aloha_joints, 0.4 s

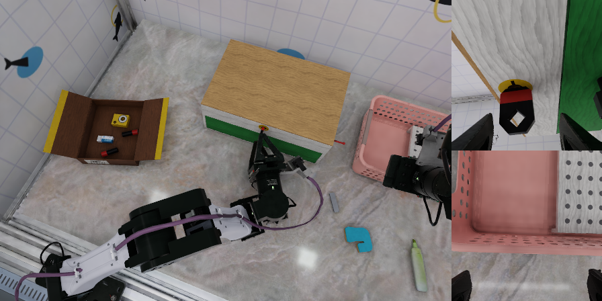R joints 3 109 91 -44 4 -4, 469 -306 141, 45 -6 -89, 5 -99 9, 78. L joints -51 145 80 74 -79 107, 447 26 103, 88 48 4, -3 14 -99, 46. Camera 144 0 753, 36 14 -92, 35 -94 0
[-0.892, 2.531, 1.397, 1.288, -1.372, 1.861, 0.49, 0.046, 1.910, 1.584, -0.775, 0.075, -0.062, 0.84]

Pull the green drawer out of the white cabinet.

[-0.944, 2.286, 1.104, 1.147, -1.364, 1.734, 0.50, 0.214, 1.783, 1.335, -0.554, 0.220, 0.072, 0.77]
